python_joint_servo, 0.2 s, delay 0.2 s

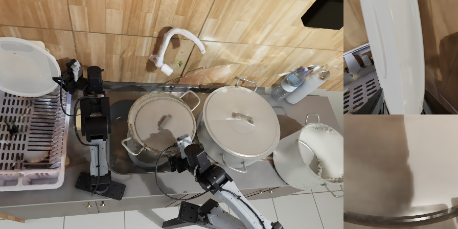R joints 53 54 45 -39 10 6, 188 -28 176, 53 42 -73, 67 -74 6, 90. L joints 24 114 58 43 -64 4, 358 551 154, 3 99 -10, 96 -5 -27, 35. Camera -188 134 1161, 47 -9 -88, 23 -95 22
right.servo_j([0.933, 0.939, 0.782, -0.687, 0.176, 0.102])
right.gripper.move(0.090)
left.servo_j([0.412, 1.998, 1.011, 0.749, -1.123, 0.064])
left.gripper.move(0.035)

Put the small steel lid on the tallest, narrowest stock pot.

right.servo_j([0.940, 0.918, 0.831, -0.681, 0.158, 0.092])
left.servo_j([0.404, 1.962, 0.979, 0.793, -1.183, 0.090])
left.gripper.move(0.017)
